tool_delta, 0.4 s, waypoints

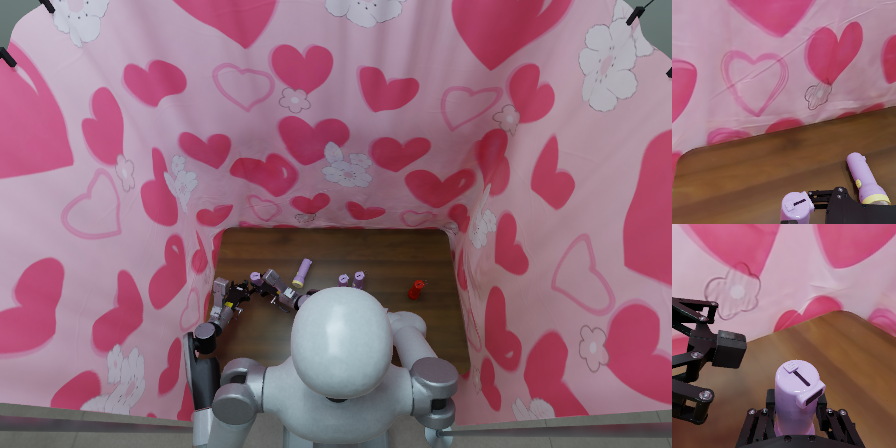R -294 1285 511, -81 28 51, 53 0 85, 37. L -322 1218 473, 27 41 87, 95 0 -30, 0. Camera 1364, 0 86 51, 100 0 0

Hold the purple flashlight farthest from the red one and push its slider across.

R500498501501500500489 L502500518500499500500
